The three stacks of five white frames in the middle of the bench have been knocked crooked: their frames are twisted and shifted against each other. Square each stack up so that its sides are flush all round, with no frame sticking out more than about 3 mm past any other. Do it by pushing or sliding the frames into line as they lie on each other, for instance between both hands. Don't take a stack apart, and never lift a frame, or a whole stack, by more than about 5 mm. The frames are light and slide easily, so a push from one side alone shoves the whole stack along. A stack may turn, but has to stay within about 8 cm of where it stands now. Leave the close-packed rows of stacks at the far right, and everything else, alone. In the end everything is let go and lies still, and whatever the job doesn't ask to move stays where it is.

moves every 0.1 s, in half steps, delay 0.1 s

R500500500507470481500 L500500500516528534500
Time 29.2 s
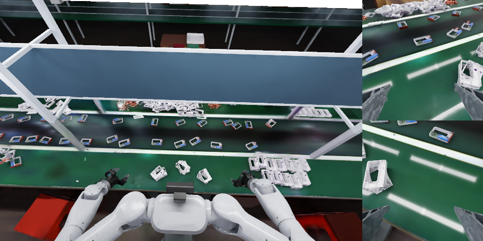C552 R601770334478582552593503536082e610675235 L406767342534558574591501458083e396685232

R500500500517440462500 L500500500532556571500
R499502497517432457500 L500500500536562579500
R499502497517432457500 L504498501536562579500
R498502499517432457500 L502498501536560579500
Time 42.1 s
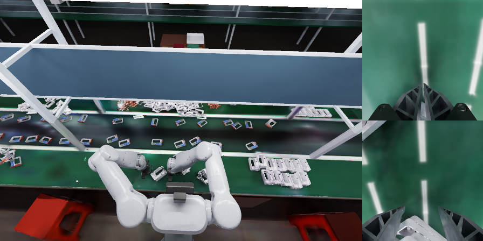C552 R480815352478597501495499400042e541690342 L442815355520598499506500600003e406682327

R503502531502462501500 L502498473501462498500
R501502530501462498500 L505498472501462498500
R495502530501464498500 L510498474501464498500
R491502529501464498500e484518498 L514498475501464498500
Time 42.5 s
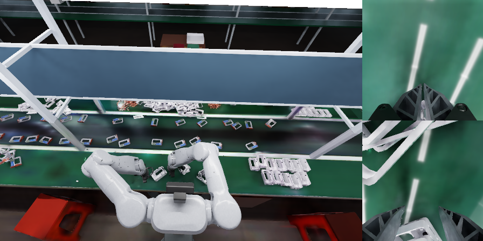C552 R480815358478597495523500403042e537690341 L441815349519598505477499597003e400683321

R486504525500462500500e486524497 L518500475498462499500
R481506521499464502500 L521502474498462499500
R480506518500464500500 L525502480501464498500
R479506515501464498500 L525502480499464497500
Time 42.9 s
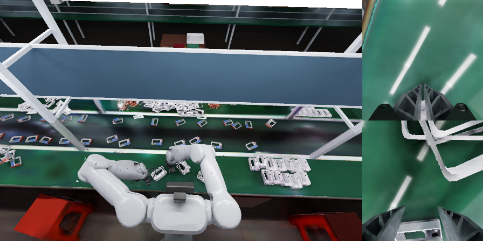C552 R478815363480597489549500413042e533693341 L444816345516598510450499587003e396686317

R477506499500478500500 L523500492499480497500
R476506484e500520500 L520500504
R477504476e508518501 L519498512
R475502475 L518498514
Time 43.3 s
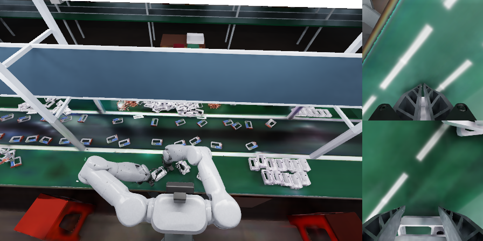C552 R473816364482598488561501421042e529696339 L448816344516598512440500580003e395689317

R479504477 L516500513
R488504482 L510500508
R494502489 L503498503
R492502488 L493498495
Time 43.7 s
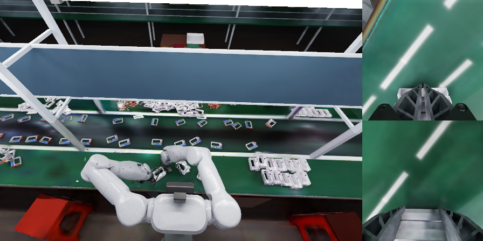C552 R470816362482598487560501420042e529697339 L450816346516598512440500580003e397690318

R489502485 L484498487
R491502486e514516503 L484498487
R497502490e519518505 L490498492
R510500491496514500500 L487492499500512500500
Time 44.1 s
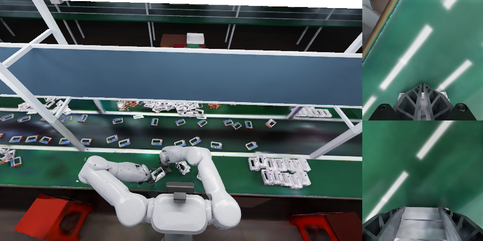C552 R469815360482598488561501421042e530698339 L448816343516598512440500580003e395689316

R524496494498524499500 L481488503500522500500
R527492498500524500500 L479488509502522501500
R523486492500528500500 L481486514500526500500
R519484484498534499500 L483484517500532500500
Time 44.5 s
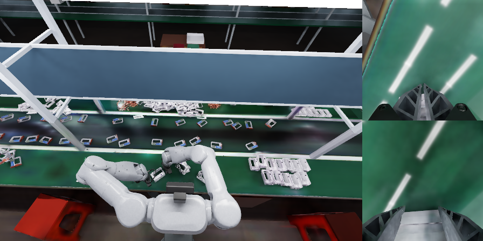C552 R472815360480598490547501412042e536697341 L445815343518598509453501588003e395686315

R517484479497536501500 L483482526502536501500
R515484478497536501500 L486482525502536501500
R512484475498536499500 L488482530502536501506
R508484473500536500500 L492482527502536501506
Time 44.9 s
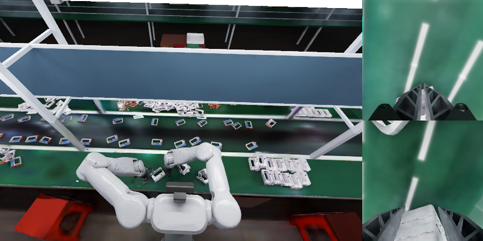C552 R475811356479598496522501402042e544695342 L442811347520598504478501598003e398681318

R505486470497534501500 L493482529502536501512
R502488467496534500500 L496484526499536502510
R500494478497520501500 L496490520501520503505
R499500487 L499496508
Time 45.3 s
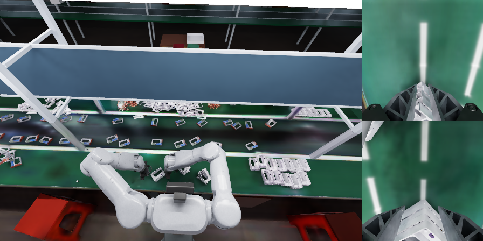C552 R476808352478598501497501400042e550697343 L441809352520598499503501600015e402677322

R502502494
R502500494
R500500496
R500500496
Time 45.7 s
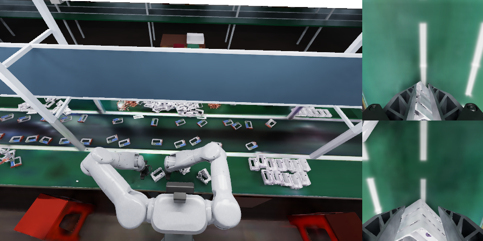C552 R476808351478598501496500400042e551698343 L441808352520598499504500600015e403677323

hold
R499506487500518500500 L502502512500518500510
R495510479500534500500 L505508521500534500510
R491514468497536501506 L509512525500538500515
R488514470497538501506e495530496 L513514520500540500510
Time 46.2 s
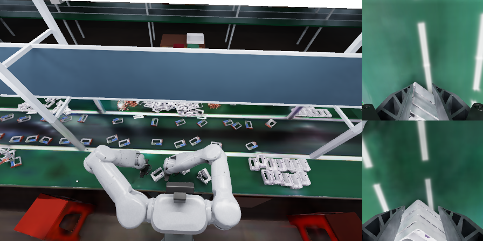C552 R475809350479598506480501402042e552702342 L442809355520598496520500598027e406677326

R483514472497538501506e486526497 L515514517499540502515
R482514476500536500500 L518514516499538502510
R477514476497538501500 L520514514500540500514
R475514477497538501500 L522516511498540499509
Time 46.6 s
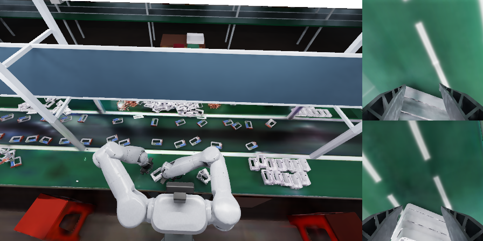C552 R472812345481597511452501412049e551709341 L445811359518598491548499588045e413679332

R473514487500538500500 L524516505497540501505
R473514487500536500500 L525514503499540502500
R471512491499538502500 L526514500500540500500
R472514493497538501500 L527514498500538500500
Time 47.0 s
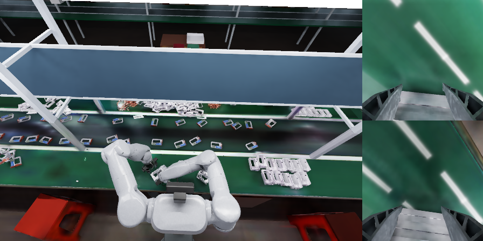C552 R468814343485597517428501430049e546716339 L449814360514598486571500570052e421682337

R476510506501520503500 L524510488496522499500
R477504515505504504500 L522506483495506496500
R489502513500500500500 L511504487498500499500
R494500504497500497500 L507502492502500501500
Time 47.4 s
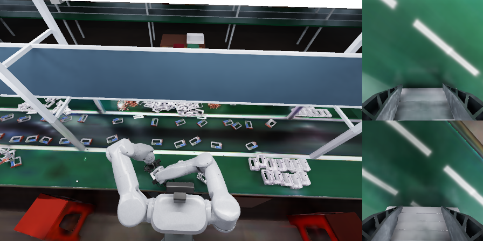C552 R464816345486597519420500440049e542720337 L453816359512598483580500560052e425683339

R501498496 L508500490e517490505
R510498487 L508500490e521490506
R509496488 L499498502
R506498496 L487498516
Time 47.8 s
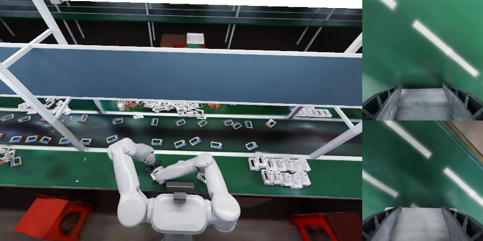C552 R465816343487597518420500440049e542720337 L454816358512598484580500560052e427682340

R505488498500500500515 L486488520501500503513
R507476494500500500515 L489478511499500502513
R506470496500500500509 L493472508500500500507
R506472496 L493474508
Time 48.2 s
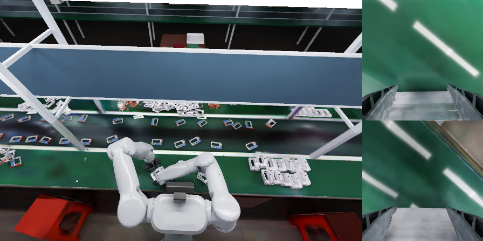C552 R466813341487598517420500440063e544718338 L452813361512598484580500559064e427680339

R504472500502500501518 L494474504500498500518
R503470499502500501518 L496472505500498500518
R503470499500500500510 L496470505500500500509e506474496
R503470499 L496470505e507474494
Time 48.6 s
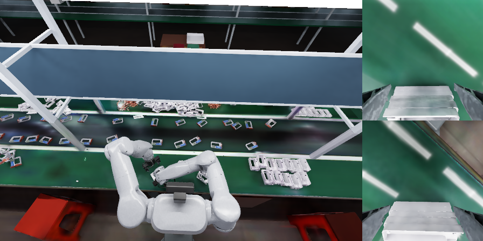C552 R467808340487598517420500440081e546716339 L451807362512598484580500560082e425676338

R504468501 L496470505
R502468501e503474508 L497470503
R502468501 L497470503
R504470501 L497472503
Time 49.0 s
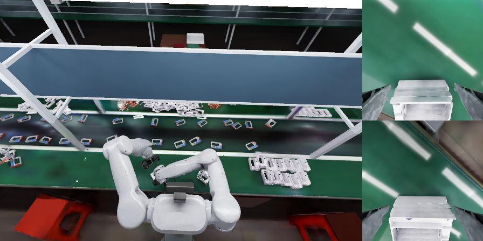C552 R467802339487598517420500440081e547712340 L450801363512598484580500560082e426671337

R502482501 L499484502
R501494503 L500494500
hold
hold
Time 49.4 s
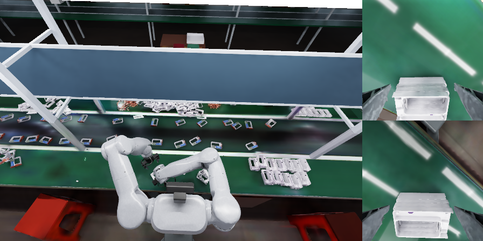C552 R467799339487598517420500440081e548710341 L450799363512598485580500560082e425668335

hold
R501498509500482500500 L497498490498482499500
R502498516500466500500 L498498482498466499500
R508498524503462499500 L495498479500462500500
R509498527503462499500 L496498477500462500500
R509498527500464500500 L497498480500460500500
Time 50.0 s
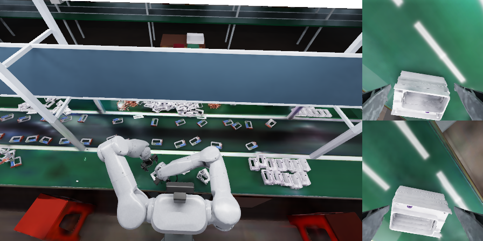C552 R467798341482598513437500422081e550707341 L449798360515598487564500577082e421667333

R509498527500464500500 L497498480500460500500
R509500527503464499500 L497496480500462500500
R508500524503464499500 L499496480501462498500
R508500523501462498500e490450505 L499498480501462498500
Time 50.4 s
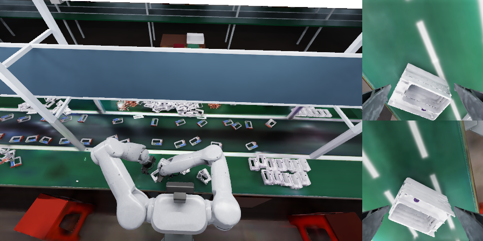C552 R468798346479597508462500407081e552703342 L449798356518598492538500592082e416666329

R509500525501462498500e481438505 L498500478498462499500
R508496533503462497500 L498500478500460500500
R508498529503462499500 L499498480500460500500
R507500526503464499500 L500498478501464498500
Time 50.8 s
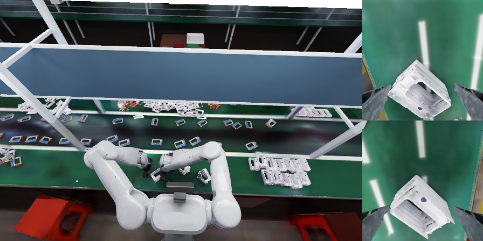C552 R469798350477597501491499400081e549694343 L448798352519598498509500600082e410665325

R506500522501466498500e469456496 L498500482501466498500
R504498517503478499500e471464497 L499500487498476499500
R505498521505480498500 L500500489500480500500
R503500514501474498500 L500500489502476501500
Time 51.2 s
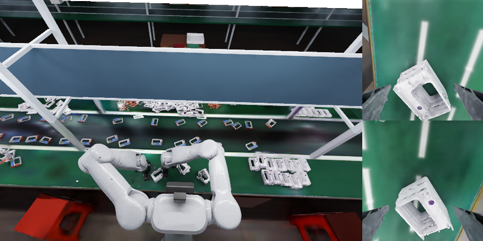C552 R470798353478597497512500401081e545687342 L448798349520598502488500599082e405666321

R504502517501476498500 L500500485500476500500
R503500514502486501500 L499500491501486498500
R502500512502488501500 L500500494501486498500
R503502510501484498500 L498500493500482500500
